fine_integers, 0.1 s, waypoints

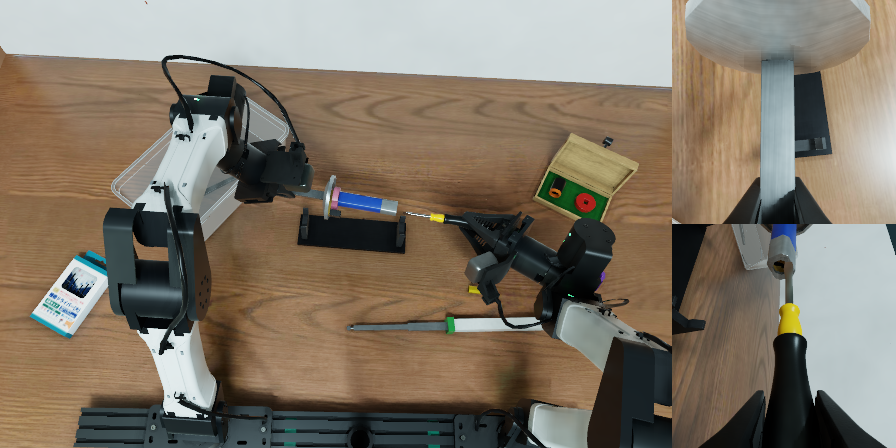R 327 -162 168, 59 79 -18, 29 1 96, 24. L 385 140 147, 1 -57 -82, -98 15 -12, 14. Camera -23 57 933, 41 0 -91, 4 -100 2
32711,-16156,16812,9417,20206,18160,2428,38507,14047,14732,17134,-20716,6592,1388

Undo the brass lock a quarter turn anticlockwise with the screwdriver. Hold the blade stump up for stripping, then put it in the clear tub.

33074,-17587,17452,9173,20005,18013,1124,38131,13819,15383,16898,-20586,6787,0
